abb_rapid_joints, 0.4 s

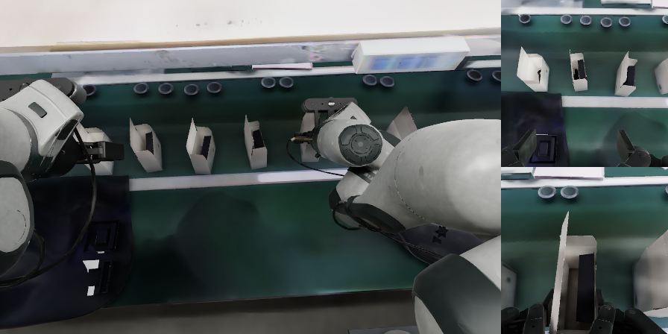R joints -110 -22 121 -145 -32 192 54, 568 -167 145, 58 -2 -81, -4 -100 0, 47. L joints 5 -49 -4 -159 -5 136 4, 404 316 372, 45 0 -89, 0 -100 0, 89. Camera 121 39 852, 45 -3 -89, -6 -100 0
T_ROB_R: MoveAbsJ [-109.5,-21.5,121.1,-145.0,-31.6,192.0,53.8], vmax, fine, tool0;
T_ROB_R: g_MoveTo 47.5;
T_ROB_L: MoveAbsJ [4.8,-49.3,-3.8,-159.2,-5.4,136.1,4.1], vmax, fine, tool0;
T_ROB_L: g_MoveTo 89.2;

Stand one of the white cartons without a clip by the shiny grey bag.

T_ROB_R: MoveAbsJ [-95.7,-22.9,110.4,-148.8,-26.2,189.6,57.2], vmax, fine, tool0;
T_ROB_R: g_MoveTo 46.5;
